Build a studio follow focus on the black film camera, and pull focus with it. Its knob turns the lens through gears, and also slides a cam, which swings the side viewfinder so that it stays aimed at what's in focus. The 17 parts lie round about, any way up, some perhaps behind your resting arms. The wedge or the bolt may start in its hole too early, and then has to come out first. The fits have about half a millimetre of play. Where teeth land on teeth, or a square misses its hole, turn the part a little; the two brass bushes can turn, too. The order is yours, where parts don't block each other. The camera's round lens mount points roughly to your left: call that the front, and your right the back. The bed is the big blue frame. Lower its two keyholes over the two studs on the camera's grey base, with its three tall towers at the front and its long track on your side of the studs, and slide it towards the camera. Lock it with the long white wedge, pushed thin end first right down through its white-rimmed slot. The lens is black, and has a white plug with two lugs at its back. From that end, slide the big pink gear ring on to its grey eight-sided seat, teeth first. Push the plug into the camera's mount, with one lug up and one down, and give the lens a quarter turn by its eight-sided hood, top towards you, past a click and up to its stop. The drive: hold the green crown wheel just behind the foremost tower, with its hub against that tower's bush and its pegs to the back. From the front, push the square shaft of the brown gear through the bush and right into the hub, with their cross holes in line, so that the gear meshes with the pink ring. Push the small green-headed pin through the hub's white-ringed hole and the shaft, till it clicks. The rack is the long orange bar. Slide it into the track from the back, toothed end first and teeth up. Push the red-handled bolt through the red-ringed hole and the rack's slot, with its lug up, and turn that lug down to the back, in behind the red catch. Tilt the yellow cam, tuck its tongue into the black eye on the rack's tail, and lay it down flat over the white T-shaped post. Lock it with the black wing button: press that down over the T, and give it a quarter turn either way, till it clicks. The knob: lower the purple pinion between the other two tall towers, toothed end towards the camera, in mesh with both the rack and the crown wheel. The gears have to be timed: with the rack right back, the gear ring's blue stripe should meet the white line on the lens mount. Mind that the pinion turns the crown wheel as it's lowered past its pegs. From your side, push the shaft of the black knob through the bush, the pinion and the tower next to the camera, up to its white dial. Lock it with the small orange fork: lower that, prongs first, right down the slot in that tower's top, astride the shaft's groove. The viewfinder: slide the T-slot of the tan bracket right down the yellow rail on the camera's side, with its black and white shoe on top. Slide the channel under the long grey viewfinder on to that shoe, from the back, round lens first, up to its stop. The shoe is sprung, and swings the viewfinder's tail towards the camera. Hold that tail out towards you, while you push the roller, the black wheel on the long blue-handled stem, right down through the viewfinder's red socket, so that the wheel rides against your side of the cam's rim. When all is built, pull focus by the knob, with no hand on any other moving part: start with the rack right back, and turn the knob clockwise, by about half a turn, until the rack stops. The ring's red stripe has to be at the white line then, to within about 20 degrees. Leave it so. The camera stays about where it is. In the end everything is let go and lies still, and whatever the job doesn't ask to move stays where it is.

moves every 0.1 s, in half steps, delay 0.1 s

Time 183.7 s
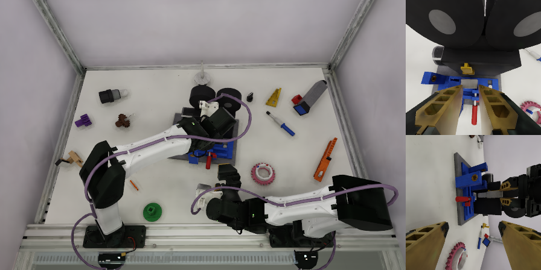C561 R513716334479539590512410542079 L502712371503573568600500495025

R498482504507504503500
R501490502
R501496502
hold
